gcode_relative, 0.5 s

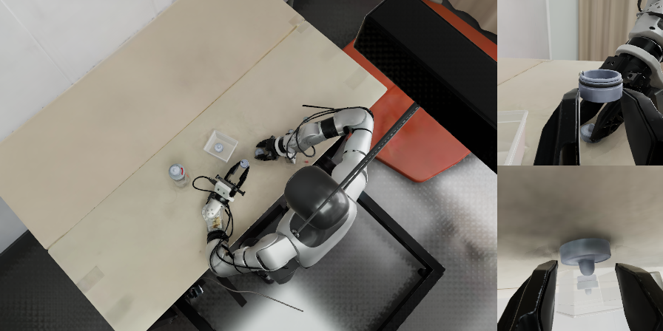R 286 -72 17, 49 50 -71, -60 79 13, 38. L 265 14 92, 23 -95 20, -97 -23 1, 25. Camera -24 255 1392, 21 -19 -96, -67 -74 0

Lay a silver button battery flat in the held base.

T1 G91 G1 X-11.5 Y-12.2 Z40.4 A12.4 B18.3 C-20.6 S36.5
T2 G91 G1 X0.0 Y0.0 Z0.0 A0.0 B0.0 C0.0 S0.0
